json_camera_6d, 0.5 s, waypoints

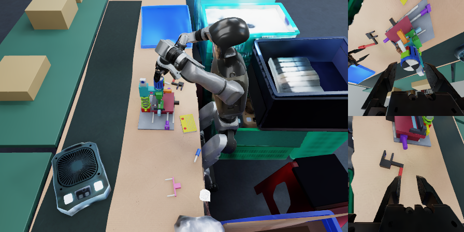R 0 -270 1318, -33 93 16, -94 -31 -14, 31. L -58 -170 1029, -23 49 84, -56 64 -53, 56. Camera 948, 0 -61 -79
{"right": {"position": [0.000, -0.270, 1.318], "rotation": [0.081, 0.196, -0.977, -0.940, -0.310, -0.140], "gripper": 0.031}, "left": {"position": [-0.058, -0.170, 1.029], "rotation": [0.798, 0.591, -0.121, -0.556, 0.642, -0.528], "gripper": 0.056}}

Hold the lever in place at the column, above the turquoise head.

{"right": {"position": [0.014, -0.260, 1.349], "rotation": [-0.231, 0.097, -0.968, -0.941, -0.273, 0.198], "gripper": 0.030}, "left": {"position": [-0.058, -0.170, 1.029], "rotation": [0.798, 0.591, -0.120, -0.555, 0.642, -0.529], "gripper": 0.056}}
